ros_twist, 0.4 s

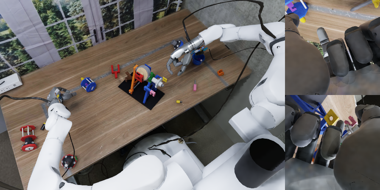R 426 -200 206, -55 49 -68, -81 -51 29, 26, tips -58 -136 235, -56 -170 235, -24 -130 145, -1 -129 144, 15 -131 138. L 660 307 131, 14 -56 -82, 78 57 -26, 36, tips -57 146 222, -57 191 222, -26 152 124, -7 162 127, 13 158 114. Camera -15 290 1093, 42 -27 -87, -54 -84 0

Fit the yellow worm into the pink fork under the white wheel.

right_twist: {linear: {x: 0.000, y: 0.000, z: 0.000}, angular: {x: 0.00, y: 0.00, z: 0.00}}
right_gripper: {position: 0.029}
right_thumb: {thumb_x: 0.000, thumb_y: 0.000, thumb_z: 0.000}
right_index: {index_x: 0.000, index_y: 0.000, index_z: 0.000}
right_middle: {middle_x: 0.000, middle_y: 0.000, middle_z: 0.000}
right_ring: {ring_x: 0.000, ring_y: 0.000, ring_z: 0.000}
right_little: {little_x: 0.000, little_y: 0.000, little_z: 0.000}
left_twist: {linear: {x: -0.020, y: 0.100, z: -0.054}, angular: {x: 0.18, y: -0.04, z: 0.23}}
left_gripper: {position: 0.038}
left_thumb: {thumb_x: 0.000, thumb_y: 0.000, thumb_z: 0.000}
left_index: {index_x: 0.000, index_y: 0.000, index_z: 0.000}
left_middle: {middle_x: 0.000, middle_y: 0.000, middle_z: 0.000}
left_ring: {ring_x: 0.000, ring_y: 0.000, ring_z: 0.000}
left_little: {little_x: 0.000, little_y: 0.000, little_z: 0.000}
